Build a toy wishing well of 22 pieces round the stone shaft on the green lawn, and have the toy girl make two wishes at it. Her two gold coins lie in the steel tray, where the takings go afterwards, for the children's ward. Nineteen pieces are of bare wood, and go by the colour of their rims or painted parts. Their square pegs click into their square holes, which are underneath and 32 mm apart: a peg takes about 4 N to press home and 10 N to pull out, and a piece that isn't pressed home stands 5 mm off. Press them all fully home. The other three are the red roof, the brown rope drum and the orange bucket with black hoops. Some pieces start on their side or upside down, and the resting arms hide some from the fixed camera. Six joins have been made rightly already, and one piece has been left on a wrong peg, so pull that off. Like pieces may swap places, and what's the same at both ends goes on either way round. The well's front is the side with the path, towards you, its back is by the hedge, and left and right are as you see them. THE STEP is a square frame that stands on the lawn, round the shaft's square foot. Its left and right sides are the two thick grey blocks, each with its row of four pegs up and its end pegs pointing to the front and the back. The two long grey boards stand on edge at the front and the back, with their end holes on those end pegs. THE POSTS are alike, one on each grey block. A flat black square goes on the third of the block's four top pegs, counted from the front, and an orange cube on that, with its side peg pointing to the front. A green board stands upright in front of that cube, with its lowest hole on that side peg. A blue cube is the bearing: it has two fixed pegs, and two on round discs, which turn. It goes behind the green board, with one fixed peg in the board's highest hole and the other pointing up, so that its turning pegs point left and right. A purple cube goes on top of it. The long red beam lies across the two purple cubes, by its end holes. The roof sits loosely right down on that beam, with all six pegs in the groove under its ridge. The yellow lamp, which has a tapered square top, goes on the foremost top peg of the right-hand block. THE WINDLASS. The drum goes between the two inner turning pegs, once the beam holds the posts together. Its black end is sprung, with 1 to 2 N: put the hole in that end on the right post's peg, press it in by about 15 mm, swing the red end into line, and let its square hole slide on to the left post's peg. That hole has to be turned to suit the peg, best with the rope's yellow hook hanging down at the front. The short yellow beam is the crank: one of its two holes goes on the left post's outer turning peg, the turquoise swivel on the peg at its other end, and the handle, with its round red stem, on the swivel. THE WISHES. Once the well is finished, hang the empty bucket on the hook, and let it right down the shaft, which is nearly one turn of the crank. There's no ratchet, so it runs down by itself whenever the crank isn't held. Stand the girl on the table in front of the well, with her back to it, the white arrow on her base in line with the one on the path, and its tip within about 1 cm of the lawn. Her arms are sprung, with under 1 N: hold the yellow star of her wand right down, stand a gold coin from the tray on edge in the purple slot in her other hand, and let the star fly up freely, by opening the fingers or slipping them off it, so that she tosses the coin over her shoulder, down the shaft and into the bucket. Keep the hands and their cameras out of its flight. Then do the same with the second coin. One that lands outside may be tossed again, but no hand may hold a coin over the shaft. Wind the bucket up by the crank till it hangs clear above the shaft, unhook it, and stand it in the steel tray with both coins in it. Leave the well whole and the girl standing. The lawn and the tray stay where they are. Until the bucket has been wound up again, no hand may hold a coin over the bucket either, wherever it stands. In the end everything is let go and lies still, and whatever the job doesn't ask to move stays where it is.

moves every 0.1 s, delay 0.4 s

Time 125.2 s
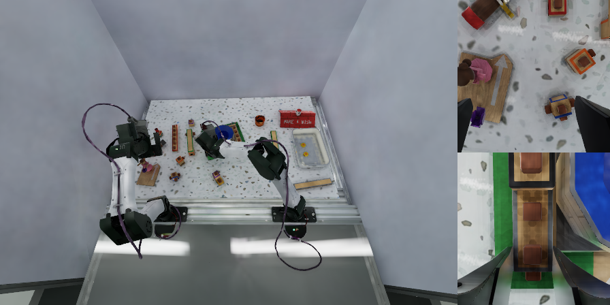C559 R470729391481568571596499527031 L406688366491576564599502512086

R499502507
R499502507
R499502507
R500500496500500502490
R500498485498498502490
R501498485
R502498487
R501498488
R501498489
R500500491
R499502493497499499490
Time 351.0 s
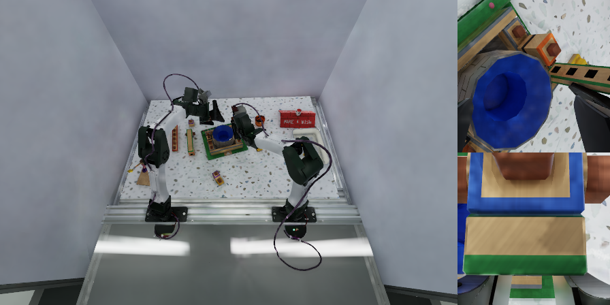C559 R507710407478555580596497529031 L480701420570563534572439468085

R493490509505501505490 L506488500506504497500
R494490509505501505490 L506490500505504497500
R494490509505501504490 L505491499504503497500
R494490509505501504490 L505491499504503497500
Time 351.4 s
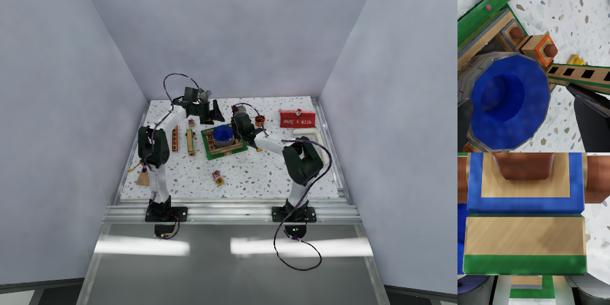C559 R507710407477555580596497529031 L481700420570563534571439466085

R493490509505500504490 L505491500504503498500
R493490509505500504490 L505491500504503498500
R494490509505501505490 L505492500504503498500
R494490509505501505490 L505491500504503498500
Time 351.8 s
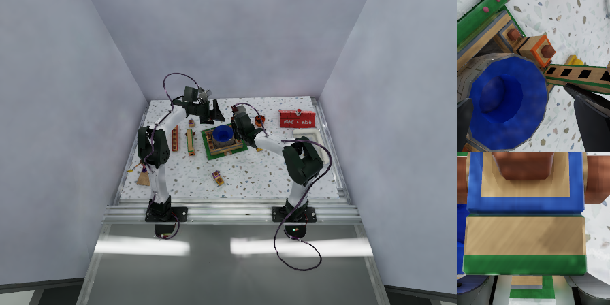C559 R507710408477555580596497529031 L481699420571562535571439465085

R494490509505501505490 L505492500504503498500
R494490509505501504490 L505491500504503498500
R494490509505501504490 L505491499504503498500
R494490509505501504490 L505491500504503498500
R494491509505501504490 L505491500504503498500
R494490509505501504490 L505492500504503498500
R494491508505501504490 L505491500504503498500
R495490508505501504490 L505491500504503498500
R495491508505501504490 L505491500504503498500
R495491508505501504490 L505492500504503498500
R495490508505501504490 L505492500504503498500
R495490507505501504490 L505492500504503498500
R495490507505501504490 L504492500504503498500
R495490507505501504490 L504492500504502498500
R495490508505501504490 L504492500504502498500
R495490508505501504490 L504492500504502498500
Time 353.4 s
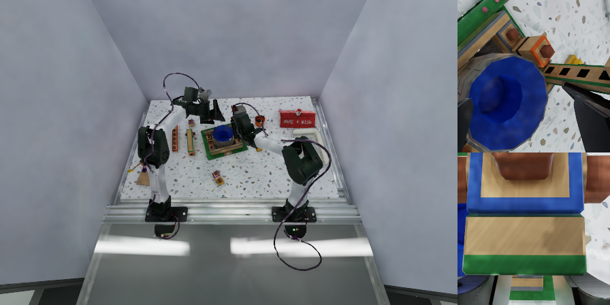C559 R507710408477555580596497529031 L482699420571562534571439465085

R496491507504501504490 L504493500503502498500
R497493506504501503490 L504494499503502498500
R496493505504501503490 L504494499503502498500
R496493505504500503490 L504494499503502498500
R497494505503501503490 L504494499503502498500
R498495505503501503490 L504495499503502499500
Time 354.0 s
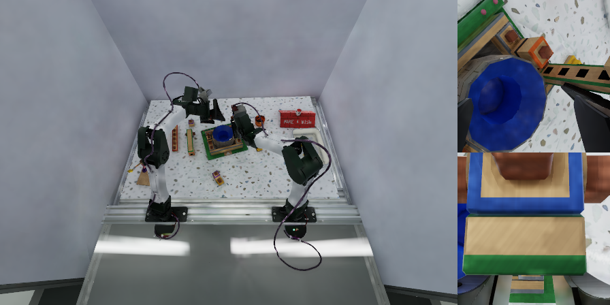C559 R507709408477554581596498529031 L482698420571561535570439464085

R497495504503501502490 L503495499502502499500
R497495504503500502490 L502496499
R497495504503500502490 L502497500
R498495505503501503490 L502496500
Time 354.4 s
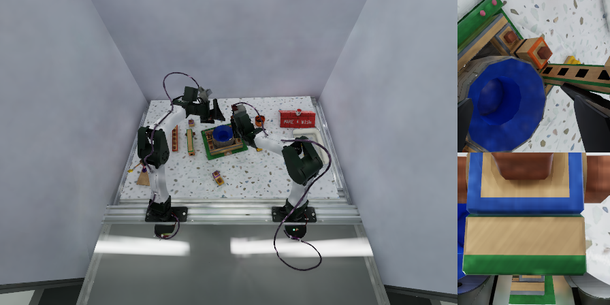C559 R506709409476553581596498529031 L482698420572560535570439463085

R497495504503501503490 L502497500
R497495504503501502490 L502497500
R497495504503500502490 L502496500
R498495504503501502490 L502497500
R498495505503501502490 L501497500
R499493505505502504490 L502497500
R500490507507503506490 L502496500
R499492507506503505490 L502497500
R499497505504502503490 L501497500
R500501504502502502490 L501496500
R499502505502502501490 L502497500
R498502506502502501490 L502497500
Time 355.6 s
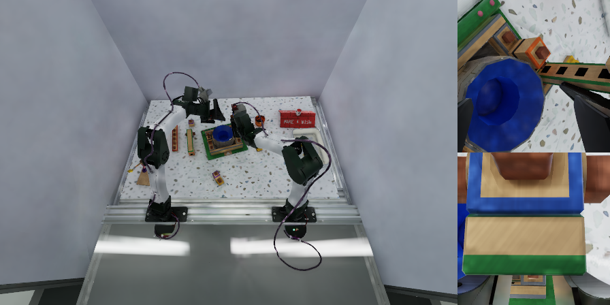C559 R506707410476551583596499529031 L482698420572560535569439463085

R497500508502502502490 L502496500
R497495510504502502490 L501496500
R495490512505502503490 L502497500
R495484513507503505490 L502497500
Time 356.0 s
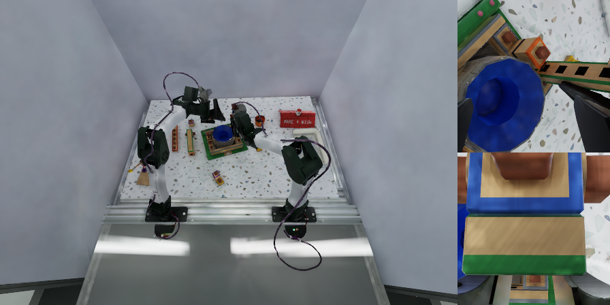C559 R505707410475550583596500528031 L482698420572560535569439463085

R496480514508503505490 L501496500
R496481513508503505490 L501497500
R496481513508503505490 L501497500
R496481513508503505490 L502497500
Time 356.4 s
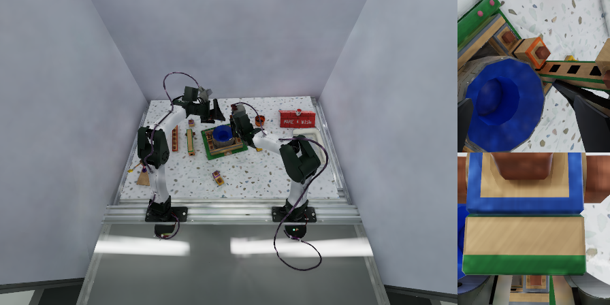C559 R505709411476551582596500528031 L482698420572560535569439463085

R496481512508503505490 L502497500
R496481512508503505490 L502497500
R496482512508503505490 L501497500
R497482512507503505490 L501497500
R497482512508502505490 L501497500
R496482512508502505490 L501497500
R496482512508502505490 L501497500
R496482512508502505490 L501497500
R496482512508502505490 L501497500
R496482512507502505490 L501497501
R496482512507502505490 L501498501
R496483511507502505490
R496483511507502505490
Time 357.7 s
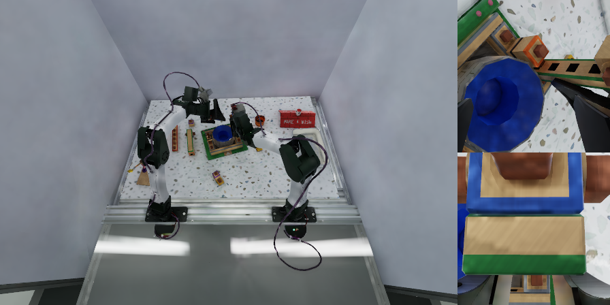C559 R505709411476551583596500528031 L482698419572560534569438462085

R496483511507502504490
R497479511508502504490
R498476512509503504490
R500473512509503504490
R500471512510503504490
R501471512510503504490
R501470512510503504490
R502470512510504504490
R502470512510504504490
R503470512510504504490
R504469512510504503490
R504469512511505503490
R505469512511505503490
R505469512511505503490
R504469512511505503490
R504469512511504503490
R504469512511504503490
R504469512510504503490
R504469512510504503490
R504469512510504503490
R504469512510504503490
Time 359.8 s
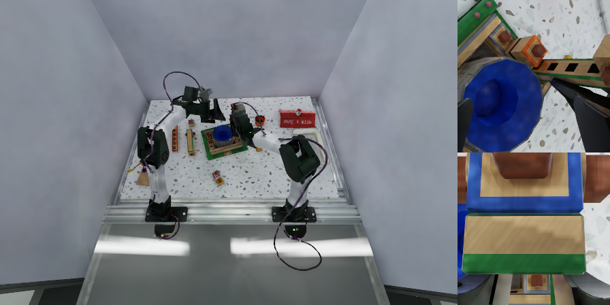C559 R505709412476550583596500527031 L483697419573559535569439461085

R504469512510504503490
R504469512510504503490
R503482499506502503490
R501495485502501503490
R501496485502500502490
R502496486
R501494494500498501490
R503497499498497500490
R505494498498497500490
R505490495499497501490
R503493497
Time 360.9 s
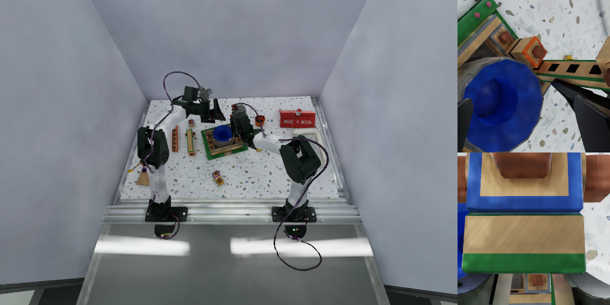C559 R505709411477549584596501526031 L483697419573559535569439461085

R502495500499499500490
R502494499
R502493499
R502494499
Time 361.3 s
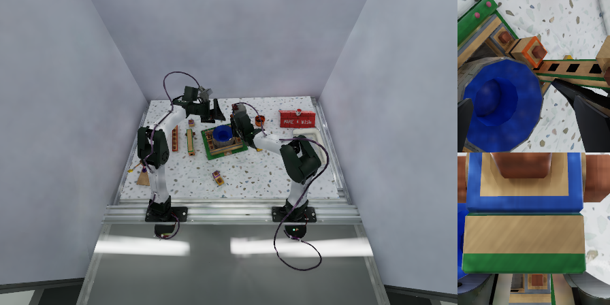C559 R505709411475549583596502527031 L483697419573559535569439461085

R501494499
R501494499
R500495498
R500495498
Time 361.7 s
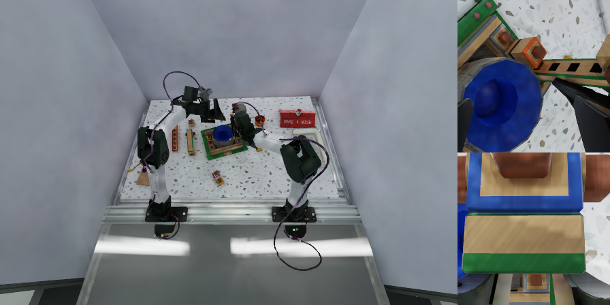C559 R505708411476550583596502527031 L483697420573559535569439461085

R500495498
R500495498
R500495498
R500495498
R500495498
R500495498
R500495498
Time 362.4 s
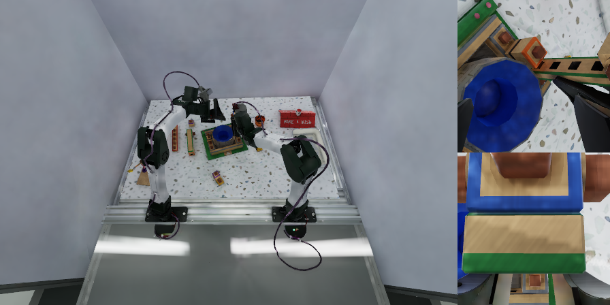C559 R506708412476550583596502527031 L483697420573559535569439461085

R499496498
R499496498
R500496498
R500497498
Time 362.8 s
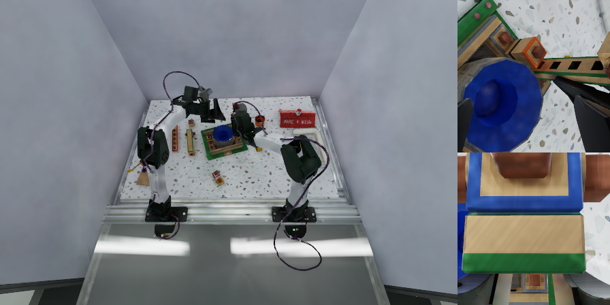C559 R506708412475550583596502527031 L483697420573559535569439461085

R500497498
R500498499
R500499499
hold
hold
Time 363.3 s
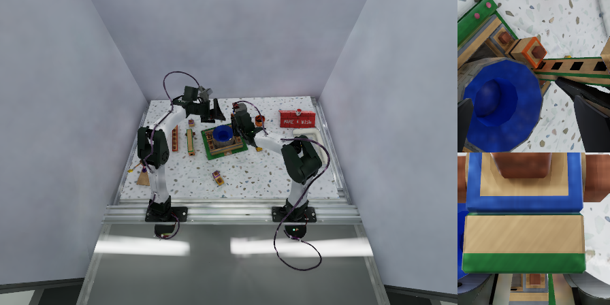C559 R506707411475550583596502528031 L483697420573559535569439461085

R502500491500499501490
R505501484500498502490
R506502484
R506508487
R501516497498499498490
R499523503498499496490
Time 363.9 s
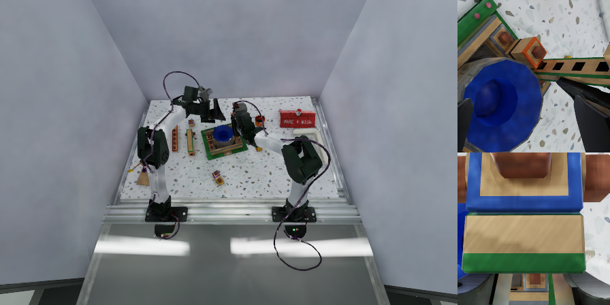C559 R506706411474549583596502528031 L483697420573559535569439461085

R500526499497499495490
R502528495496499495490
R501528497496499496490
R500528501496500496490
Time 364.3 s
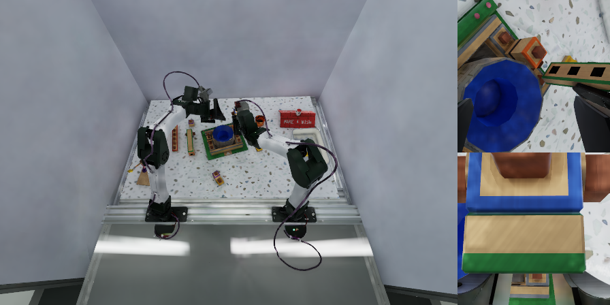C559 R506701409472546584595504529031 L483697420573559535569439461085

R500529500495500496490
R499530499494500496490
R500528498495500496490
R500525498495500497490
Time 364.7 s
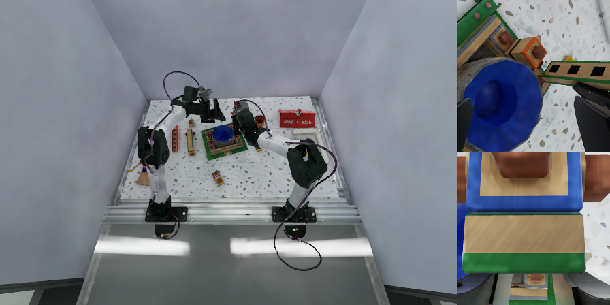C559 R506701410472545585595503530031 L483697420573559535569439461085

R500524498495500497490
R500524498495500497490
R500524498495500497490
R500524498495500497490
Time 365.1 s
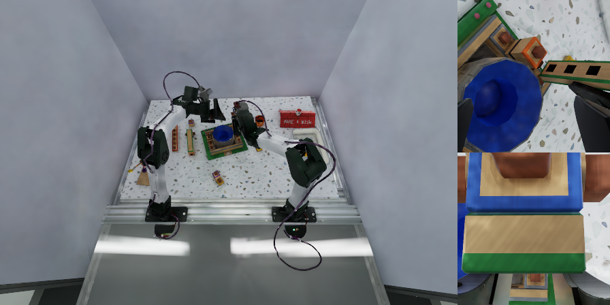C559 R506702410472546584595503530031 L483697420573559535569439461085

R500524498495500497490
R500522498496500497490
R501516498497500498490
R501508498
R502505498
R501505498
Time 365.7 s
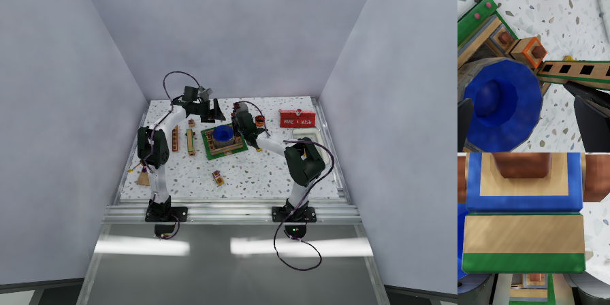C559 R506705410473548583595502530031 L483697420573559535569439461085

R501504498
R501505498
R501505498
R502505498
R502505498
R502504498
R501505498
R501505498
R501505498
R501505498
R501505498
R501504498
R501504498
R502504498
R502504498
R502504498
R501505498
R502504498
R503507499498502499490
R504509500497503498490
R503508500498503498490
R503506500498502498490
R503503502
R502501503
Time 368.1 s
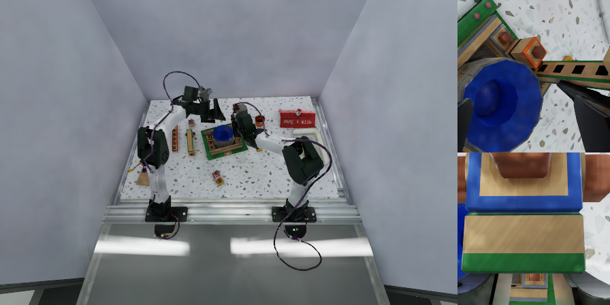C559 R506707410473549583595501530031 L483697420573559535569439461085

R501501504
R500500505
R499498506500502500490
R499497507501502500490
